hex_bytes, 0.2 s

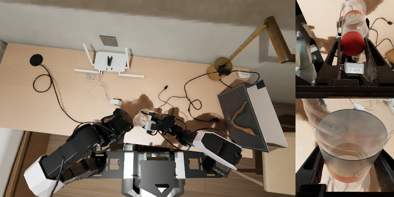R -33 760 61, -88 34 32, 24 -26 93, 61. L -98 636 22, 21 95 23, 14 -27 95, 31. Camera 865, 0 98 22, 100 0 0

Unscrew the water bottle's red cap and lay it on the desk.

7E977778F8C184E850C8889476A90886A8367F6FFF
